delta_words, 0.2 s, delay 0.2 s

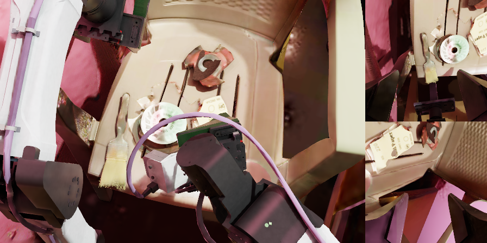R 71 599 216, -18 65 74, -14 -76 64, 60. L -126 534 371, 10 91 39, 97 0 -25, 87. Camera 801, 0 93 37, 100 0 0

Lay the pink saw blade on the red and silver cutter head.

R right 41 up 12 near 21 tipnear 9 cw 2 tipright 3 open 1 L tipaway 0 open 1
